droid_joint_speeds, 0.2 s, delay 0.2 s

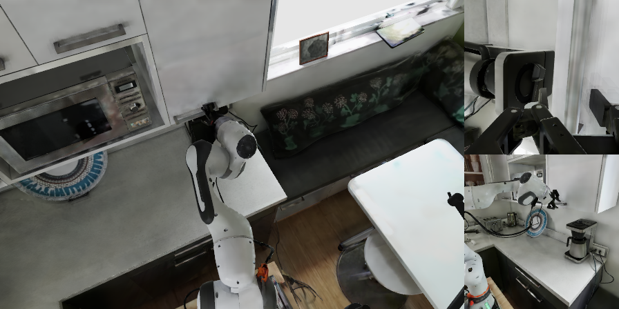R joints -13 -20 -5 -111 33 144 49, 606 -162 534, 86 3 -50, 50 2 86, 48. Camera -164 77 1529, 48 -22 -85, -41 -91 0

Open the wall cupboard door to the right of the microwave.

[0.00, 0.00, 0.00, 0.00, 0.00, 0.00, 0.00, 0.45]
